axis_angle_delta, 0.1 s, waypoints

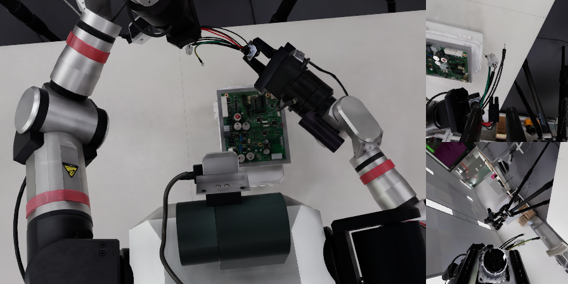R 419 -107 267, 74 67 -7, -47 44 -76, 33. L 458 16 337, -4 -39 -92, 98 15 -11, 25. Camera 85 14 1212, 15 -1 -99, -10 -100 0

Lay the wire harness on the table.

right position: 0.0 0.0 0.0; rotation: 0.20 0.96 0.19 0.3; gripper: 0.0
left position: 0.0 0.1 -0.1; rotation: 0.43 0.71 0.55 0.2; gripper: 0.0
